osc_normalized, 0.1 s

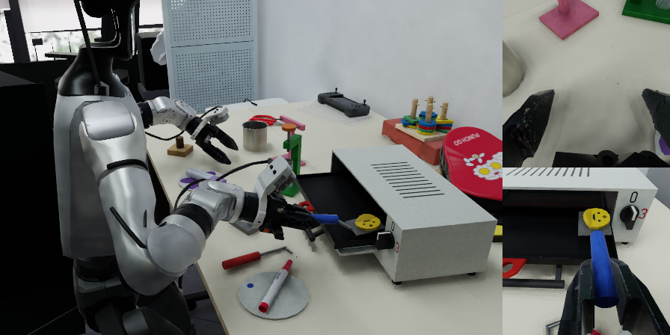R 307 -171 96, 94 -13 -32, -12 -99 3, 15. L 305 293 32, 69 -43 -58, -53 -84 -1, 83. Camera -17 -776 510, 30 85 -42, 94 -33 0

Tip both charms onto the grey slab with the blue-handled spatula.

[0.002, -0.001, 0.001, 0.000, 0.000, 0.000, 1.00, 0.000, 0.000, 0.000, 0.000, 0.000, 0.000, -1.00]
